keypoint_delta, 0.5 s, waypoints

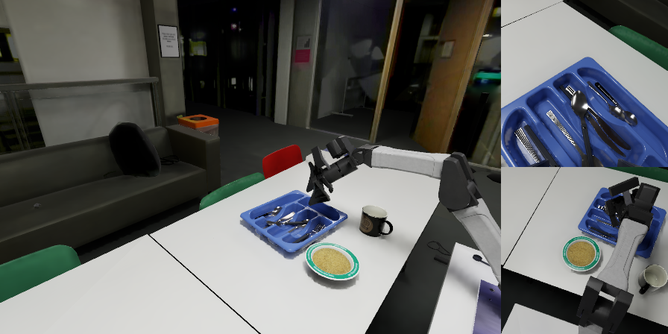R 228 477 854, -77 62 16, 6 -18 98, 73. Camera 637, 1 39 92, 100 -2 0

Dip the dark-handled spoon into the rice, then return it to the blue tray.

R477572548508497472470483467
